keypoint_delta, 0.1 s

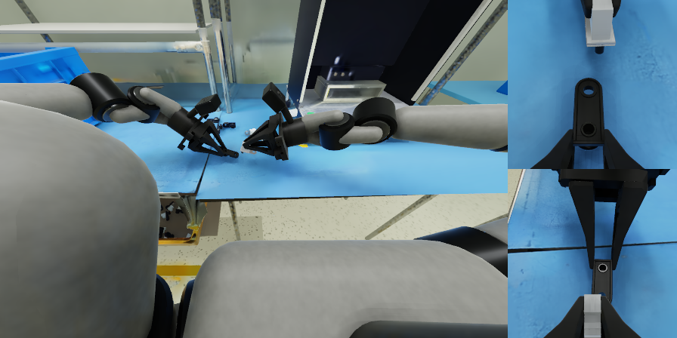R -13 227 304, -92 36 12, 11 -4 99, 10. L -88 264 324, 73 68 -11, -17 2 -99, 17. Base. Camera 296, 0 72 69, 100 0 0

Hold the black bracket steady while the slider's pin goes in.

R493505502501499510499500490 L503506500502499513497499479 B500500500
